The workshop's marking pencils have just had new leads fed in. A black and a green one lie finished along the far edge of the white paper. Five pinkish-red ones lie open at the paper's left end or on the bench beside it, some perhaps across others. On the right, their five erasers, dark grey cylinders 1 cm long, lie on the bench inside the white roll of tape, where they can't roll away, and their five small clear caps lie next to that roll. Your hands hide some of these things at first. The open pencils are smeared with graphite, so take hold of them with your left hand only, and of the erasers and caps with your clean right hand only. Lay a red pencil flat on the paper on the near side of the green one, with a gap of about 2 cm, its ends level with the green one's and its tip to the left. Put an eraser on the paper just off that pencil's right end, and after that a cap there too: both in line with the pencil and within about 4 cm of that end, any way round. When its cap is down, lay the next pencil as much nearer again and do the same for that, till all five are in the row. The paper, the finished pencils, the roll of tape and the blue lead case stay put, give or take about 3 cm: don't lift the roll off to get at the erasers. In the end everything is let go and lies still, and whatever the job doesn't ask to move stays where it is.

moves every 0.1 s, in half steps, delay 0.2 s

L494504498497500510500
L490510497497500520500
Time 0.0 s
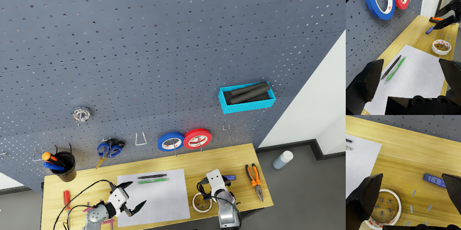C561 R538759320481570568593490536081e547719246 L470741304572538558563500422082e433721232

L476522493494500534500
L466530490494502540500
L459534488494502544500
L457538488492502546500
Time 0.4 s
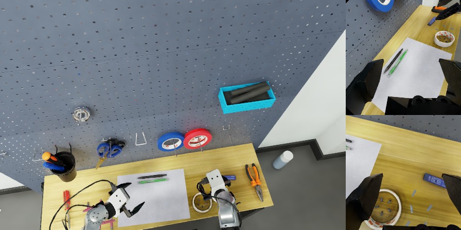C561 R538759320481570568593490536081e547719246 L468744303567548557562507422082e431719232

L455538486492502546500
L453540486492502546500
L451538487492504546500
L450538489492504546500
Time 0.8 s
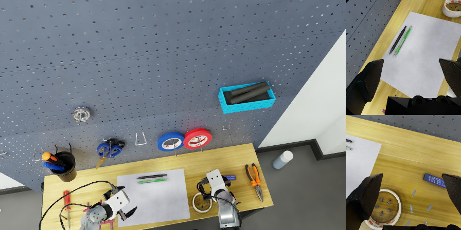C561 R538759320481570568593490536081e547719246 L459751300550569552556520419082e426715233

L452534490490504544500
L458532490490504540500
L464526492492504532500
L468522492495502528500
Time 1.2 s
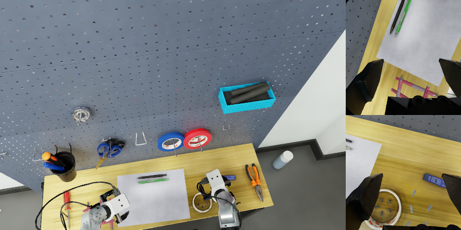C561 R538759320481570568593490536081e547719246 L453757298535581546548527416082e424713235

L468518494495502524500
L472512497495502522500
L476510499495500520500
L476510499495500520500
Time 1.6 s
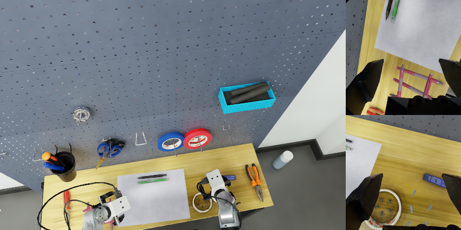C561 R538759320481570568593490536081e547719246 L448761296523588541540530413082e423712237

L476510499495500522500
L474510497495502526500
L478506499497500518500
L484502501499500510500
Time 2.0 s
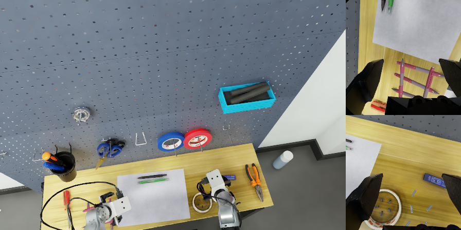C561 R538759320481570568593490536081e547719246 L446762295514592538535531412082e423711239

L490498503
L490498503
L490498505
L490498505
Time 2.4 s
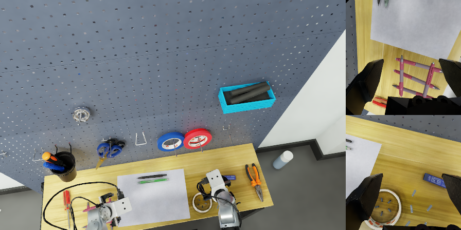C561 R538759320481570568593490536081e547719246 L446763295511592537533531411082e423711240

L492498504
L494498504
L496498504
L498498502
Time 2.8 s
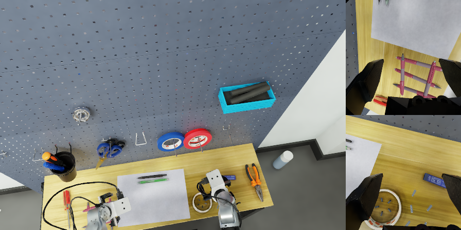C561 R538759320481570568593490536081e547719246 L444763295510592537533532411082e423711240

hold
hold
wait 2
L488506491492502500460
L477512483484504499460
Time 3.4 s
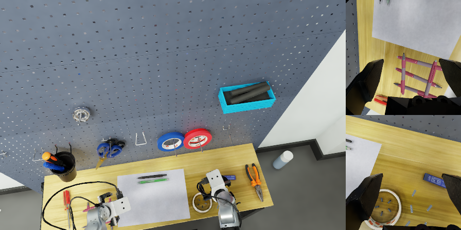C561 R538759320481570568593490536081e547719246 L444763295510592537533532411082e423710240

L460522468476506499460
L450528459476508497471
L444532455476508495484
L466524468484506493494
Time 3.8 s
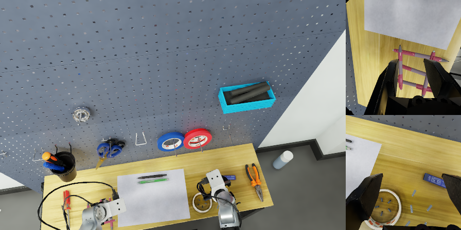C561 R538759320481570568593490536081e547719246 L437766291509596527530524408026e421708239

L469520472484504493500
L469518472484504495500
L465520470484504497500
L471518475486504497500
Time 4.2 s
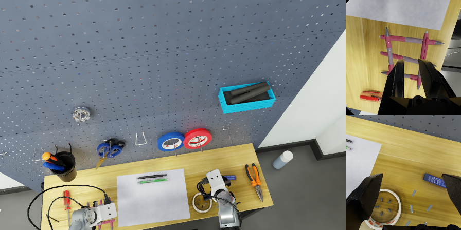C561 R538759320481570568593490536081e547719246 L431769287512597519527515405020e419706238

L477514477488502495500
L481512479488502497500
L489508485492500498500
L489508487492500498500
